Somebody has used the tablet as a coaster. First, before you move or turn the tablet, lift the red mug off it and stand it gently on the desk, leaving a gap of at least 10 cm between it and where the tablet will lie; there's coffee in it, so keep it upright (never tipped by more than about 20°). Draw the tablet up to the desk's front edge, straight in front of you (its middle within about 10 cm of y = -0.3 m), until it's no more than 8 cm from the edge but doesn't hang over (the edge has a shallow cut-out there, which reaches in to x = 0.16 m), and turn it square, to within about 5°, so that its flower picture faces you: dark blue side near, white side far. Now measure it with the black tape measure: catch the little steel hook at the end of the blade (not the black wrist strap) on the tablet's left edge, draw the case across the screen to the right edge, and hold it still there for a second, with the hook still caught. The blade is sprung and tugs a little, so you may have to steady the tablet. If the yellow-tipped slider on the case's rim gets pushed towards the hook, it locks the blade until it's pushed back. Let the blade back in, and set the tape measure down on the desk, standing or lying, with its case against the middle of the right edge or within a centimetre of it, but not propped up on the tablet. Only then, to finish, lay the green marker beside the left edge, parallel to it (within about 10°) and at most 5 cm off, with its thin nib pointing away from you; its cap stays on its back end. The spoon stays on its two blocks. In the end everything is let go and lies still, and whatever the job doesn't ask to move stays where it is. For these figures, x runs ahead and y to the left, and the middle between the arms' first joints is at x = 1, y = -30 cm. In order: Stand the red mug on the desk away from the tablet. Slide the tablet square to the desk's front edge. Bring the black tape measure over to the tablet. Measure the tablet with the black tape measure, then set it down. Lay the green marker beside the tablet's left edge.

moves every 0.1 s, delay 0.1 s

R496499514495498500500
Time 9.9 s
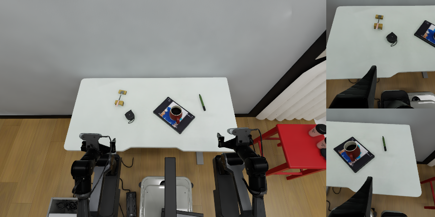C562 R580709326490565576599506509100 L430715322506568573600496496100

R493498527491496500500
R484500549485493500500
R476501564483491499500
R470507570482491498500
R466513570483492497500
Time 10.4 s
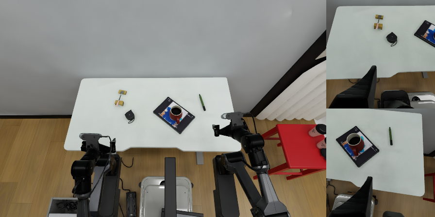C562 R574710340484579559598507516100 L430715322506568573600496496100

R463520567484492496500
R460526564484492496500
R458532558485492495500
R456537554486493495500
R454542548486493494500
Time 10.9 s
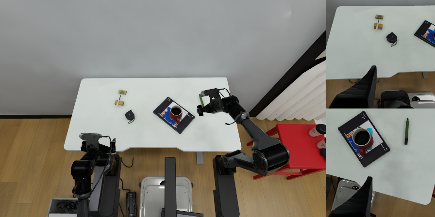C562 R556723368484594531596507527100 L430715322506568573600496496100

R454545545487493494500
R454549539488493493500
R455553533488494492500
R456557526487494492500
R457559522487494491500
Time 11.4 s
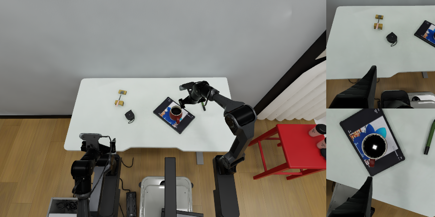C562 R536744385491599512594504535100 L430715322506568573600496496100

R463555515489495492500
R469550509490495492500
R479537504493497493500
R486527502495498495500
R494514500497499496500
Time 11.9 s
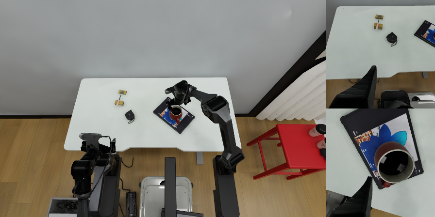C562 R523763390498600500592501540100 L430715322506568573600496496100

R498507500498499498500
R501503499
R502502499
R502502499
R502502498
R501502499
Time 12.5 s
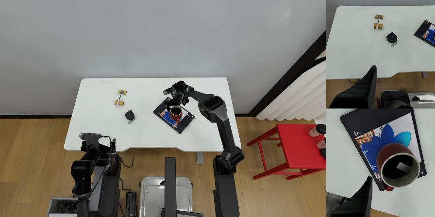C562 R522764390499600499591501540100 L430715322506568573600496496100

hold
hold
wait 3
R500506500
R500512500
R500522500
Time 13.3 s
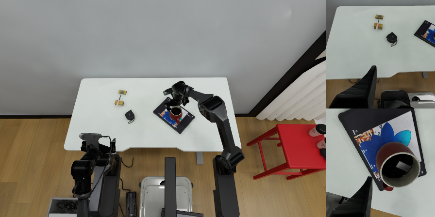C562 R522765390501600498591500541100 L430715322506568573600496496100

R500529500
R500533500
R501534499
R501530499
R502526499
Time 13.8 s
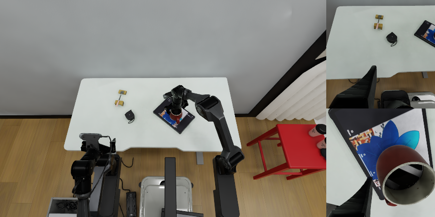C562 R522776390501600497591500541100 L430715322506568573600496496100

R502519499
R502514499
R502509499501501500494
R502506499500501500494
R502504499500501500488
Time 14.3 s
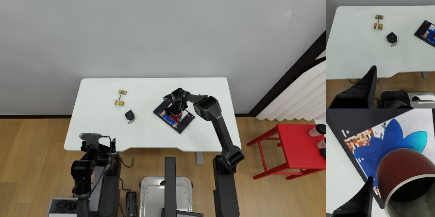C562 R522782389501600498591500541096 L430715322506568573600496496100

R501504499500500500488
R501503499500501500488
R501503499500501500488
R501503499500501500494
R501502499500501500494
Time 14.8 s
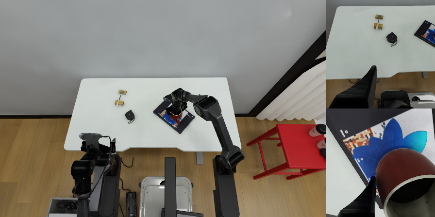C562 R523782390501600498591500541089 L430715322506568573600496496100

R500502499500501500494
R500502499500501500504
R501502499
R500502499
R500502499
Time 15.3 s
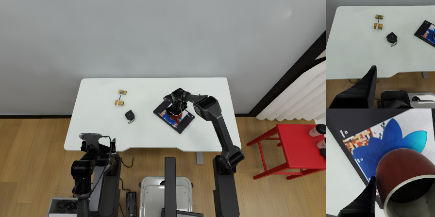C562 R523782389501600498591500540089 L430715322506568573600496496100

R500502499
R500502499
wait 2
R500492500
R500482500
R504466498
R507449497500501500500
R527451492501507500500
R543456492503513502500
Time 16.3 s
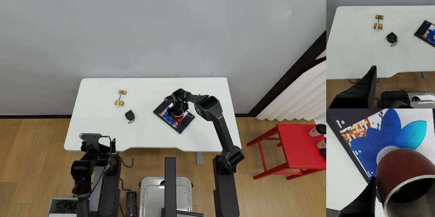C562 R526780386503600495592499539089 L430715322506568573600496496100

R556469491504518503500
R564479491505520502500
R565484491505521502500
R564485491506520502500
R563486493506519502500
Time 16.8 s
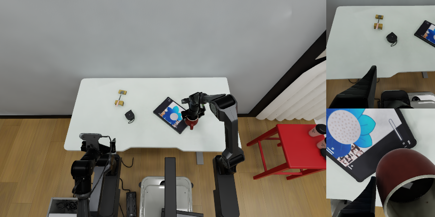C562 R551776376503600493599498514089 L430715322506568573600496496100

R564487493506519502500
R565489492506519501500
R566491491506519501500
R564495491506518500500
R562499492505517500500
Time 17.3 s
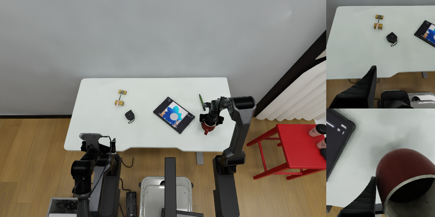C562 R578777367500600494599499483089 L430715322506568573600496496100

R541506499505509500500
R521512506505503500500
R507512510504498499500
R503509509503498499500
R503505508
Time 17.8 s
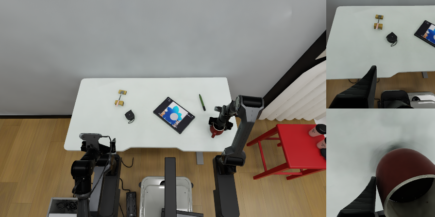C562 R590784364499600496596500471089 L430715322506568573600496496100

R503502509
R503500509
R503499509
R503498509
R503498510
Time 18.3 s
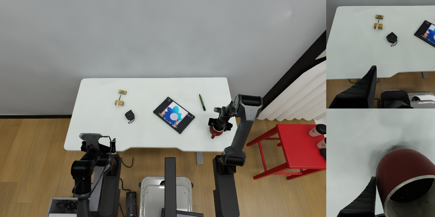C562 R590786363500600496596499471089 L430715322506568573600496496100

R502498509
R502498509
R503498509
R502498509
R502498509
R502498509
R502499508
R501499508
R501498508
R501499507
R501499505
R500499503
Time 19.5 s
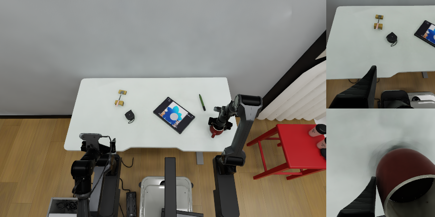C562 R591786365500600497596499472089 L430715322506568573600496496100

hold
hold
R500499500500500500514
R500498500500500500511
R500499498500499500507 L502498514497505503500
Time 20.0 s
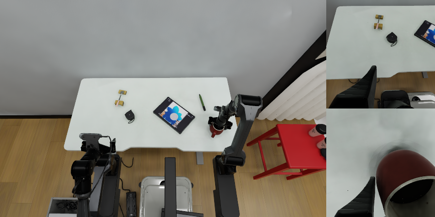C562 R591786367500600499596500472095 L430715322506568573600496496100

R500499493 L504497528494510507500
R500490492 L509498550490518512490
R500480492 L515499566488525515490
R499465492 L522503574488528515489
R499456489496500501500 L527508575489529514494
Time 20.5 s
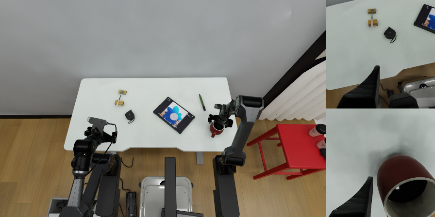C562 R591781369501600503596500473099 L433716337510580559597506476089

R488457495496510501500 L529516572490529514492
R477461502496519501500 L533521569490529513494
R465477515497533501500 L537528565490527512492
R456491523497541501500 L539532561491526511494
R453505525498547502494 L539538556491526511493
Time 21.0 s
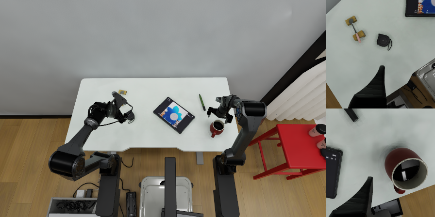C562 R583765375501600502584500446099 L447728368513593535575513436075

R453516523497549502494 L540541553491526510495
R454524520496549501488 L542546548491525509493
R455528521496549501488 L543549544491525509495
R460527518496544501488 L543552539492524508493
R466525514496539501488 L542554534491524508495
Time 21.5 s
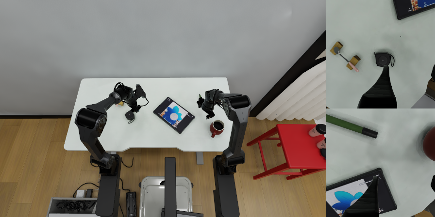C562 R565773388500600502533502406080 L465747388510598518547511412063

R475519507496528500488 L541558527490524509494
R482515503496521500488 L541560522489524509500
R490510497496511500488 L536556514490522509494
R495507494496505500488 L531550509491519508500
R497505492496502499490 L521536503493514506500
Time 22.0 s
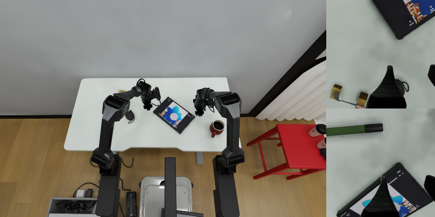C562 R559777392500600502506502400059 L480769398504600504520503402055

R498504492496501499495 L515526501494511504500
R498505492496500499500 L507514499496506503500
R498505492496500500500 L503506498498504502500
R499504494497500500500 L501502496
R499502496 L501501496
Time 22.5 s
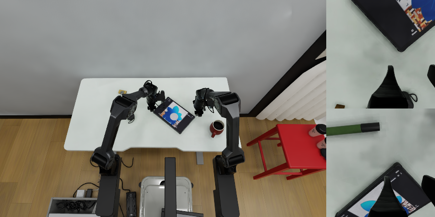C562 R558778391500600500505500400052 L485778400501600499509499400054

L501501496
L501502496
L500501497
L499501498
hold
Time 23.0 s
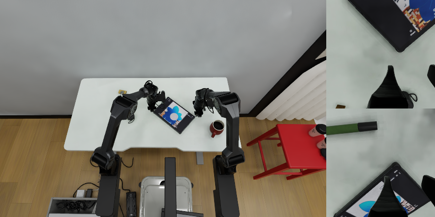C562 R558778390500600499505499400052 L485778399500600499508499400054

hold
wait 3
R501513499 L502512502
R502526498 L504523505
R502539499 L503536504
R501545501 L503543503
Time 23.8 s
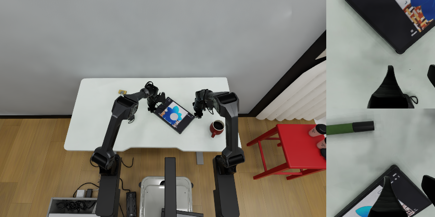C562 R558783389501600497505497400052 L485783398498600497508497400054

R501538502 L503537504
R500528503 L504528505
R496515506 L507515506502499498500
R493507506 L510507507502499498500
R490502506 L512502506502499498500
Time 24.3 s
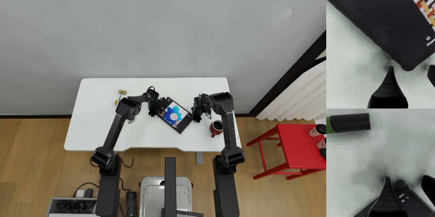C562 R558797388501600496506496400052 L485796398498600495507496400054

R489500505 L513500504
R491500504502499500500 L509499497502496499500
R494500503502496500500 L504500490501493499500
R495500502501492500500 L499500478501489499500
R494500502501488500500 L498499470501486499500
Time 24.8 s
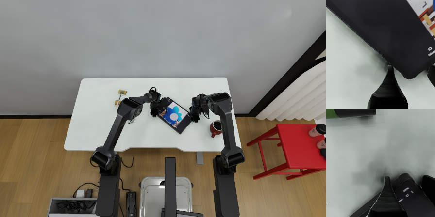C562 R555797388500600498508498400052 L487797396498600497511497401054

R491500502501482500500 L498499459501482499500
R489501501501479500500 L499499453501480499500
R487501500501477500500 L500499450501479499500
R484501500501476500500 L502499450501478499500
R482501500501476500500 L504499450501478498500
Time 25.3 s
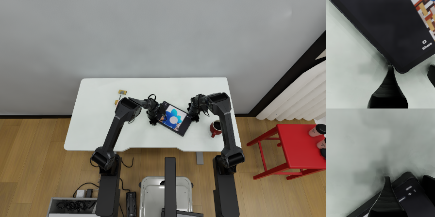C562 R552797388501600498533498406052 L484796378497600497537498407054

R479501500501475500500 L506499450502478498500
R477501499501475500500 L508499450502477497500
R475501498501475501500 L510498451503477497500
R475501497501478501500 L512498456503479497500
R475502496501480501500 L514497462504480496500
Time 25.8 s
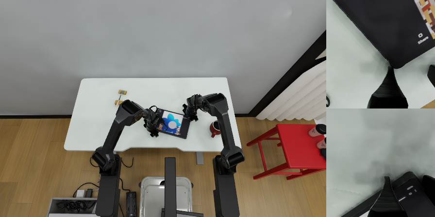C562 R546797388501600498559497419052 L483796359496600495561499421054

R479502496501484501500 L511497473503483497500
R483503496500487500500 L508496480503486497500
R488503496500491500500 L506496489502491497500
R491503496500494500500 L505496494502493497500
R494503498500495500500 L503496497502496497500
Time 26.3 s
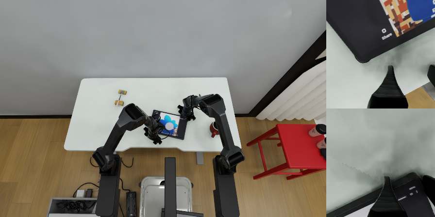C562 R540796388501600499572499431052 L486796348497600497574501433054

R497503499500496500500 L501497497502497498500
R501501503500497500500 L497495494501498498500
R505499508 L494493491501498498500
R504499507 L496493493502498498500
R503499506 L500495497502498497500
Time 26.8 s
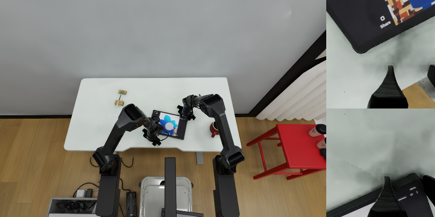C562 R540796388501600498575498433052 L484795345496600497575501434054

R503499504 L503496501502499497500
R503499504 L503497502502499497500
R503499504 L503497502
R502499504 L502497501
R500499503 L502497501
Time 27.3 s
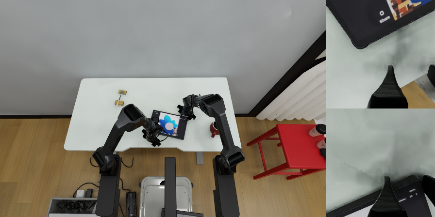C562 R541796389501600498575498434052 L484795345498600499576501435054

R500500501 L501498501
hold
hold
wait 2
L500485506500490500500
L500470512500481500500
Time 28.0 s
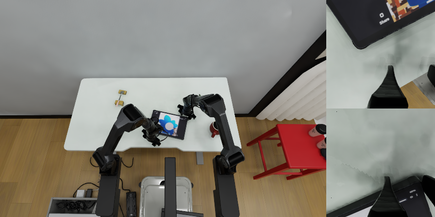C562 R541796389501600499575498433052 L484794345500600500577500436054

L499468533499469500500
L498474550498461501500
L499485565498457501500
L499492571498456501500
L497499571497456501500
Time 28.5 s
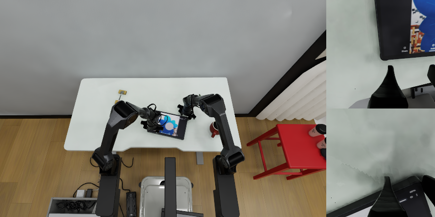C562 R541796389501600499575498433052 L486783364501600502597499475054

L495502570496456501500
L496503570496457501500
L496503570496457501500
L497513557496464501500
L497522543496470501500
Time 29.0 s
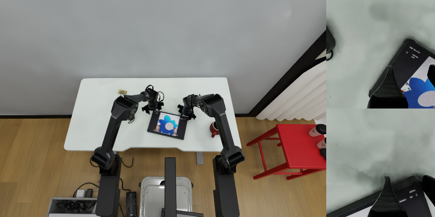C562 R541796389501600498575498433052 L485783396500600503594499534054

L497534520495482501500
L497540505495491501500
L500532492496496501500
L503520488497498500500
R499500500 L505509486498497499500
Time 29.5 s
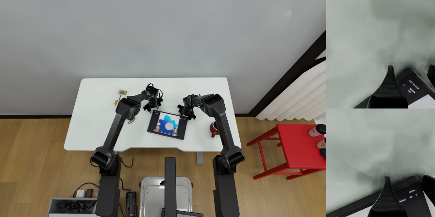C562 R541796389501600498575498433052 L483795403498600499585502552054

R499500499 L507505483499496499500
R498500497500501500500 L504503480499494499500
R498500495500502500500 L502501480500492499500
R497500494500503500500 L499501475499491500500
R496500494501504500500 L498502469498489500500
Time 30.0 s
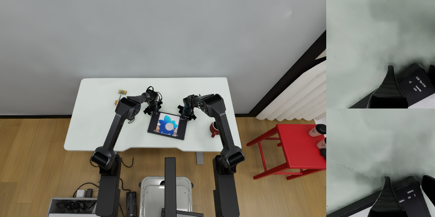C562 R542797388501600498574497433052 L484796398499600501581500559054

R495500493501504500500 L498503469498490500500
R495500491500503500500 L498503470498491500500
R494500491500502500500 L498504474497493501500
R495500492 L498504478497495501500
R495500493500501500500 L499504482496497501500
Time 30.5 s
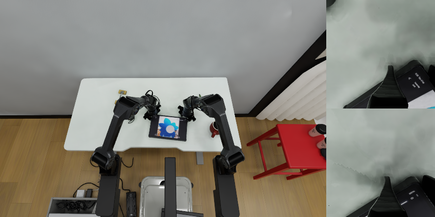C562 R541797387501600499570499429052 L483795390500600502572498570054

R496500494 L499505484496499502500
R497500495 L498505487496500502500
R498500496 L498505488496500502500
R502498500 L494503493496501502500
R506496505 L489501497496501502500
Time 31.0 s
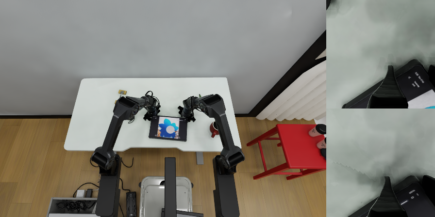C562 R541797386500600500569500428052 L483795388500600502570498572054

R506496504 L490501496496501502500
R504496503 L491501496496500502500
R501496503 L493502495496500501500
R500496503 L493502495496500501500
R499497503 L494501495497500501500
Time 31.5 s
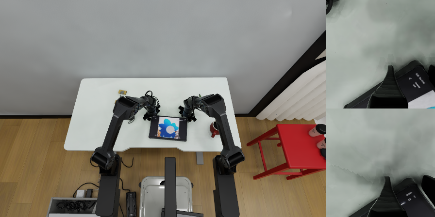C562 R542797386501600499570499428052 L482795388500600502571499571054

R499497503 L495501495497500501500
R499497503 L496502495497500501500
R499498503 L496501496
R499498502 L497501497
R499498502 L498501497
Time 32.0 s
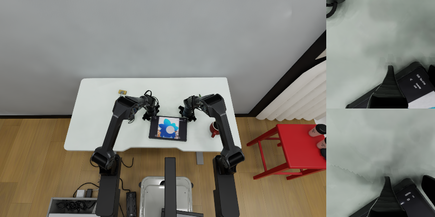C562 R542797386501600498570498428052 L481795388500600500570500571054

L499501498
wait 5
L499502494
L498502489
L497503485
L498503484
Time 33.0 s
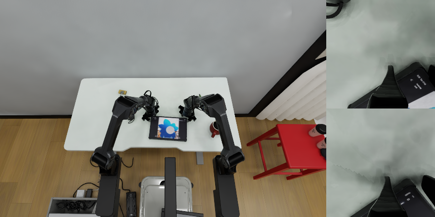C562 R542796387501600499570499428052 L480795387499600499570501571054

L501502486
L502502488
L504502492
L505501494
L506501496
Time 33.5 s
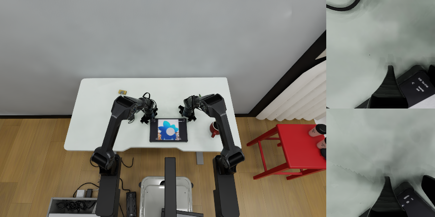C562 R542796387501600499570499428052 L478795382499600498570502572054

L506501497
L506501497
L506501497
L506501498
L505500499
L503500500
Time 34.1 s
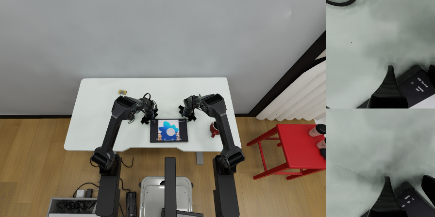C562 R542796387501600499570499428052 L479796381499600499570502571054

hold
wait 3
L498490504
L496480506
L489465510501504500500
L483452514501508499500
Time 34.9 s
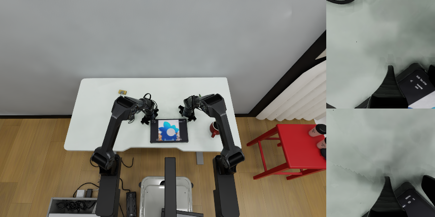C562 R542796387501600499570499428052 L479794381499600498571502570054

L470461516503525497509
L460476516505540496509
L455488514506550496513
L456493515508554496509
L458492518510555495513
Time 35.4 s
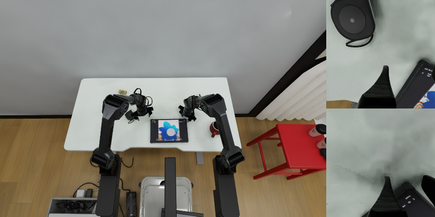C562 R542796387501600499570499428052 L467784383502600499595498531069

L458492519512555496510
L458492519513554496513
L457492519514554497509
L461492517513548498510
L465492516513543499506
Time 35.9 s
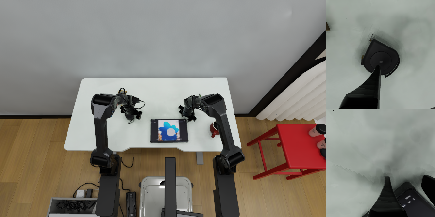C562 R542796387501600499570499428052 L451783386512599504588492453090

L473492515511531499505
L480493513509522500500
L487493512507511500500
L491493510505504500500
L493493510504500499500
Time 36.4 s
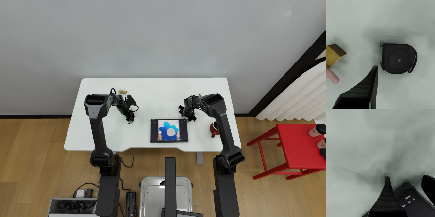C562 R542796387501600499570499428052 L444783388516598507563496422096

L494493509504498499500
L494493509504498499500
L494493509503497500500
L495495507502498500500
L497497505
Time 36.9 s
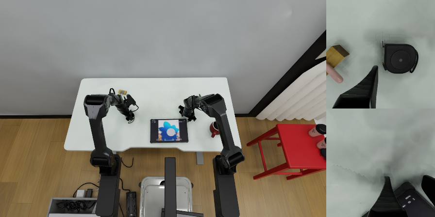C562 R542796387501600499570499428052 L444782389517598509563497422096

L498498505
L500498504
L500498503
hold
hold
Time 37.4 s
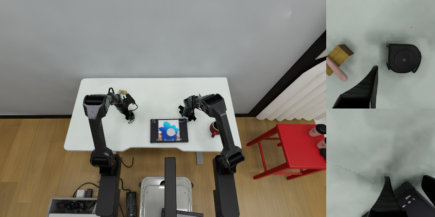C562 R542796387501600499570499428052 L443781391517598511564498423096

hold
hold
hold
L502507501500501500500
L504514502500503500500
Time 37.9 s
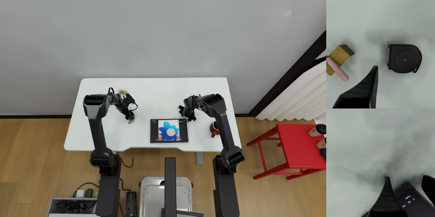C562 R542796387501600499570499428052 L443781391516598511563498423096

L507523503500504500500
L509531502500504500500
L509530502500503500496
L508527502
L506520501
